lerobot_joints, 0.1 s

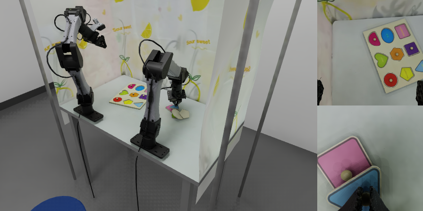R joints 10 101 62 -34 -8 -32, 357 -147 44, 25 17 -95, 66 -75 4, 10. L joints 39 68 98 -89 28 37, 217 307 357, 65 -7 -76, -10 -99 0, 93. Camera -633 -763 787, 67 51 -54, 60 -80 0
{"right_j1.pos": 9.7, "right_j2.pos": 101.3, "right_j3.pos": 61.6, "right_j4.pos": -33.7, "right_j5.pos": -7.5, "right_j6.pos": -31.6, "right_grip.pos": 10, "left_j1.pos": 39.0, "left_j2.pos": 67.5, "left_j3.pos": 97.9, "left_j4.pos": -88.7, "left_j5.pos": 27.8, "left_j6.pos": 36.6, "left_grip.pos": 99}

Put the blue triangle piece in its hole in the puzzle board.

{"right_j1.pos": 15.1, "right_j2.pos": 97.4, "right_j3.pos": 62.2, "right_j4.pos": -37.7, "right_j5.pos": -5.1, "right_j6.pos": -22.6, "right_grip.pos": 0, "left_j1.pos": 39.0, "left_j2.pos": 67.5, "left_j3.pos": 97.9, "left_j4.pos": -88.7, "left_j5.pos": 27.8, "left_j6.pos": 36.6, "left_grip.pos": 100}
